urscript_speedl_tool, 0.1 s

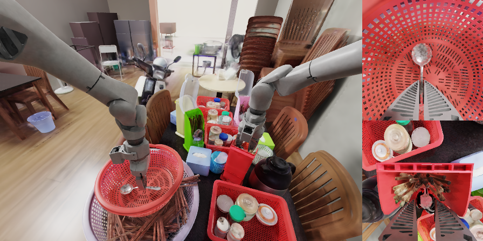R 318 545 509, 7 99 7, -81 1 58, 45. L -155 590 337, 0 99 -13, 0 13 99, 8. Base. Camera 746, 0 58 81, 100 -1 0

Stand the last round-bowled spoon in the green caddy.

speedl(in_tool([-0.007, 0.008, -0.067, -0.10, -0.01, 0.02]), a=5) # right
rq_move(157) # right
speedl(in_tool([0.000, -0.006, -0.059, 0.00, 0.00, 0.00]), a=5) # left
rq_move(255) # left
set_base([0.000, 0.000, 0.00])
